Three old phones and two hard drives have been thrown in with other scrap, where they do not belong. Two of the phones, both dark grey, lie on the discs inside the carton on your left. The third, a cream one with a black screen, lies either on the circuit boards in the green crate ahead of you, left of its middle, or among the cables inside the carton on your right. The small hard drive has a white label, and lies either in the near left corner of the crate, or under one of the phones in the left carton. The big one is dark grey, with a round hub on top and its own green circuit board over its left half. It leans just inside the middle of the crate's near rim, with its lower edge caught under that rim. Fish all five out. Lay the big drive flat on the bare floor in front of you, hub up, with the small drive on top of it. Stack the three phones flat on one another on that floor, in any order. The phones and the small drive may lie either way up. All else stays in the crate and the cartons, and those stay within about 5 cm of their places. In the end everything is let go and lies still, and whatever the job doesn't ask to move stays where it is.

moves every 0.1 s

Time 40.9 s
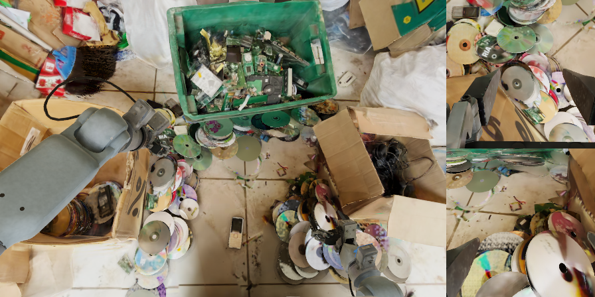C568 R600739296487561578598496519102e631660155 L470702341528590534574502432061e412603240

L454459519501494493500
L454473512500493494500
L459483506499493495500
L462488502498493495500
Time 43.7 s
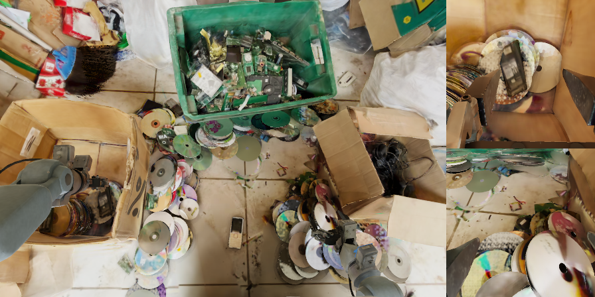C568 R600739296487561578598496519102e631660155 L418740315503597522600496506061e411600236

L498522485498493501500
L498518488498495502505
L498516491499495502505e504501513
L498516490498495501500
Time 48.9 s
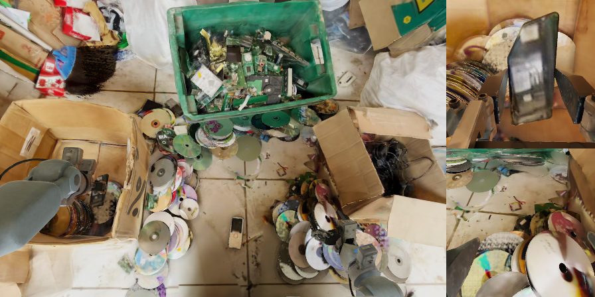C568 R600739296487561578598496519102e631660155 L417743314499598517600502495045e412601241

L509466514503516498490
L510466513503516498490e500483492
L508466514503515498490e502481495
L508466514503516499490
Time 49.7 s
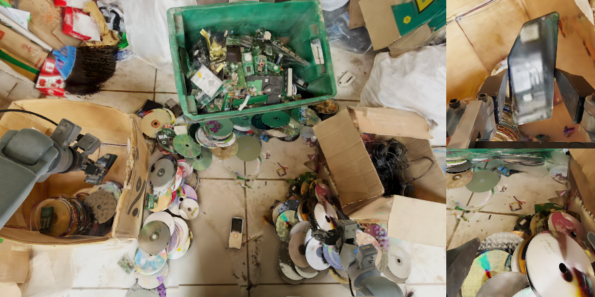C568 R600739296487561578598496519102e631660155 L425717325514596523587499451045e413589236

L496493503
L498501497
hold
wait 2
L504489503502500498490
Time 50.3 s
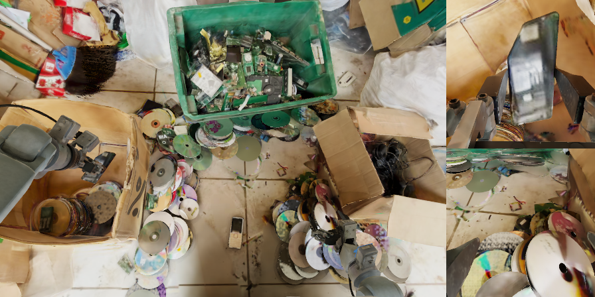C568 R600739296487561578598496519102e631660155 L424715325513596523587500450045e414587236

L509479506505500496490
L513466512508500493490
L517459514509500492490e495499473
L521453518510501492490e496498475
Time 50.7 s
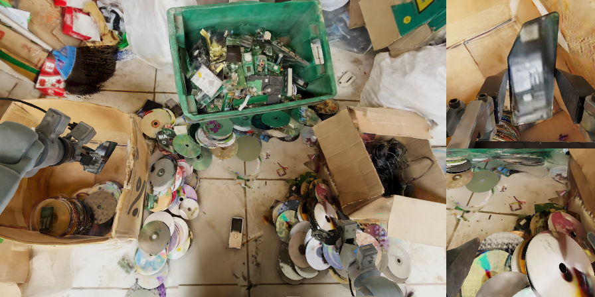C568 R600739296487561578598496519102e631660155 L429702329522592532586497450045e412587227

L526450518510501491490
L535458517508503492490
L544465516506505493490
L545480511502506496490
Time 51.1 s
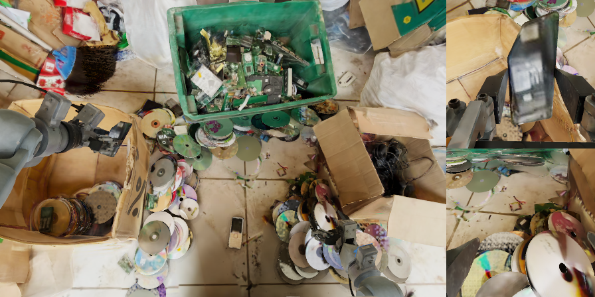C568 R600739296487561578598496519102e631660155 L443686336533585540584494445045e412586223

L540492507499507499490e509479524
L538500505497507500490e513476530
L523501503498504500490
L523506500498503500490
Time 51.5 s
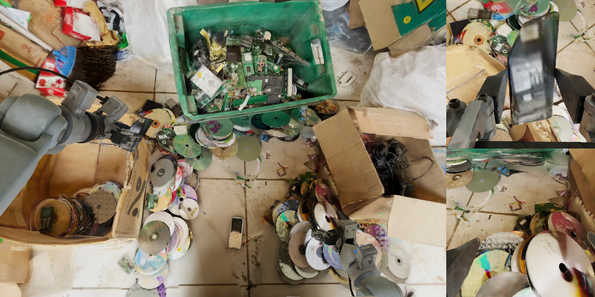C568 R600739296487561578598496519102e631660155 L456685338536586536580491440045e415580232

L530509500497503500490e512484524
L539509499497505500490e516481530
L523507499498503501490
L522512495498500500490
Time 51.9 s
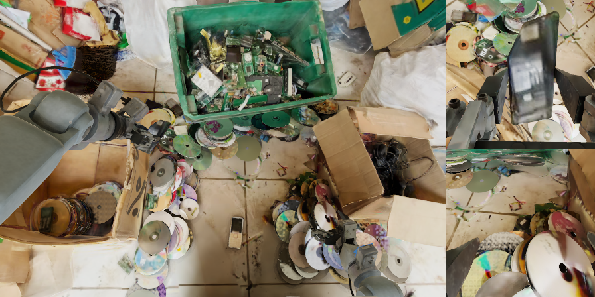C568 R600739296487561578598496519102e631660155 L467688339537587532578490438045e419575241

L527516493497499499490
L535519488496500498490e509496520
L521512493e509493515
L518515490498498499490
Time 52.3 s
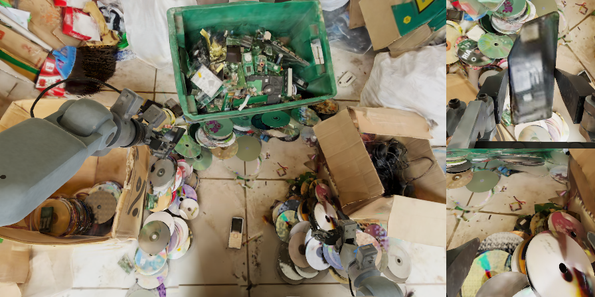C568 R600739296487561578598496519102e631660155 L477693336539587529578486439045e422574246

L519522488497494498490
L527526481496494497490
L518516488498497498490
L517517486498496498490
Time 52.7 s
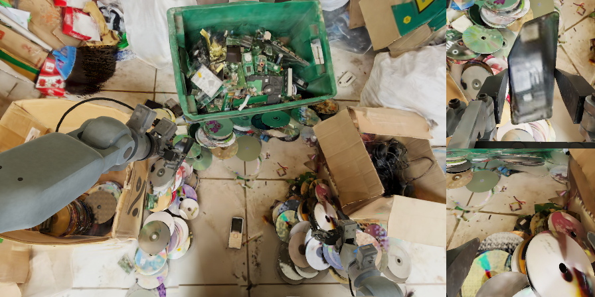C568 R600739296487561578598496519102e631660155 L484702332538588530583482446045e421577249

L518521487499493497490
L524527479497493496490
L516518485498495498490
L516517486498496499490
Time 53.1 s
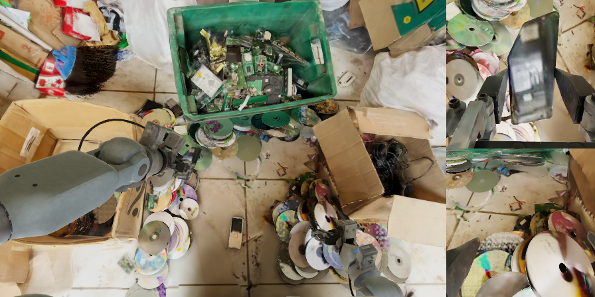C568 R600739296487561578598496519102e631660155 L491710327538587532587479455045e421582252

L520521486498494498490
L523527479497494498490
L516518484497497499490
L516517484497497500490
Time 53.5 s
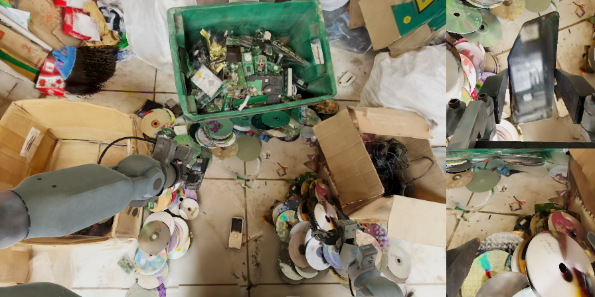C568 R600739296487561578598496519102e631660155 L497718321537587532589476461045e422585257

L518520486498495501490e505516515
L523526477497495501490e506520519
L517517484498497500490
L517516483497498501490
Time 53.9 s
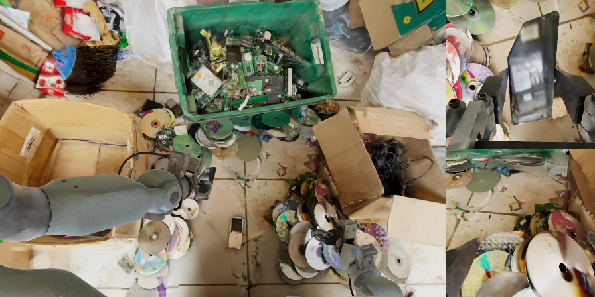C568 R600739296487561578598496519102e631660155 L503726316533589532592477469045e425592264

L518521484497496503490
L524525477496497503490
L516516483497499502490
L515516484497499503490
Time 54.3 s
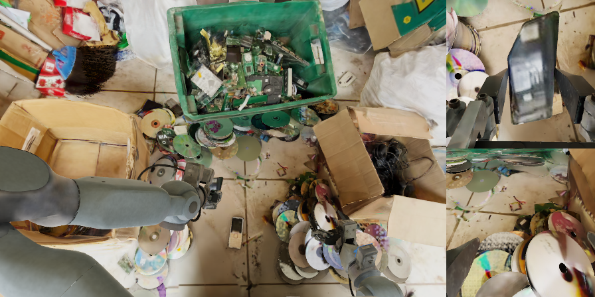C568 R600739296487561578598496519102e631660155 L510734310528591530594480474045e431597273

L517521483497497505490e517522522
L522525477496498505490e522528525
L516516483497499503490
L515515485497499504490
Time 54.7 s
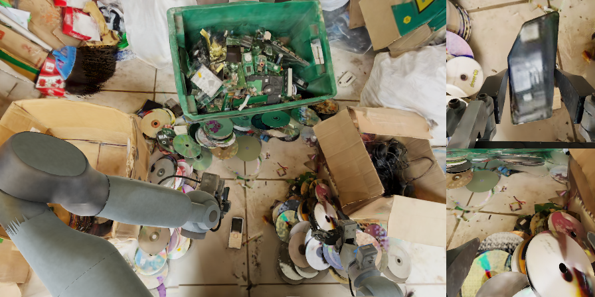C568 R600739296487561578598496519102e631660155 L516741303522594527596485477045e437604280

L517520484497497506490
L522524478496498506490
L514516486498499503490e516522511
L513517488498499503490e515524508
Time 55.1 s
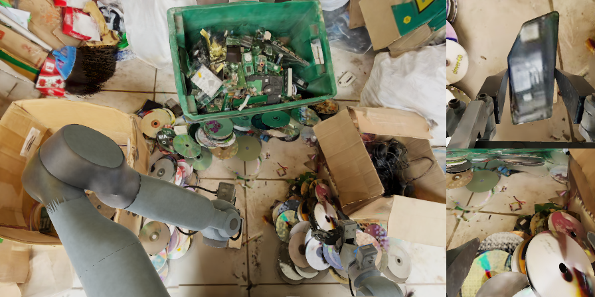C568 R600739296487561578598496519102e631660155 L522749297513596523598492481045e448614289

L514523486497497505490
L521527480496498505490
L513518488498499503490
L510520490499499503490
